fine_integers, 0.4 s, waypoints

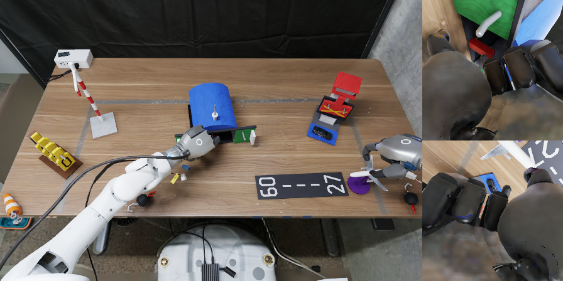R 376 -430 159, 11 -15 -98, -99 -4 -10, 29, tips -81 -143 223, -78 -180 224, -38 -138 130, -17 -140 127, 0 -150 119. L 522 47 42, 60 2 -80, 59 -69 43, 63, tips -64 135 221, -64 211 221, -22 148 125, -2 150 121, 15 159 110. Camera 22 35 869, 53 -1 -85, -2 -100 0
37588,-42988,15851,22284,-21511,2774,2937,-8091,-14329,22323,-7754,-18025,22363,-3839,-13755,12973,-1688,-13973,12724,-30,-14961,11890,52179,4665,4233,25494,10990,8607,6348,-6352,13452,22072,-6426,21086,22085,-2208,14846,12497,-179,15047,12128,1503,15870,11041

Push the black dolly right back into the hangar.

37579,-42969,15842,22278,-21506,2750,3164,-8081,-14347,22320,-7745,-18001,22358,-3839,-13756,12973,-1688,-13972,12725,-31,-14967,11885,52465,4592,4483,25478,10986,8608,6581,-6350,13457,22073,-6412,21049,22088,-2208,14844,12500,-179,15047,12130,1503,15870,11041
